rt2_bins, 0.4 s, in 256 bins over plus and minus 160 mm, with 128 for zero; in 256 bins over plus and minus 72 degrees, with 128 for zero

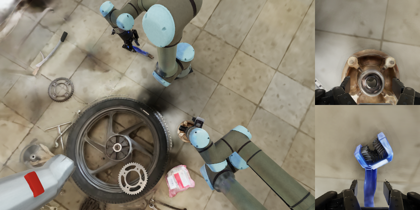R 207 -537 39, -26 34 -90, -79 -62 0, 48. L 142 96 77, -11 -10 -99, -67 75 0, 74. Camera 326 48 1091, -8 -17 -98, -91 43 0

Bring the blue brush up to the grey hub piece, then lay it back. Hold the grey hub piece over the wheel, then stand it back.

0 136 117 190 128 128 128 0 132 131 194 128 128 128 0
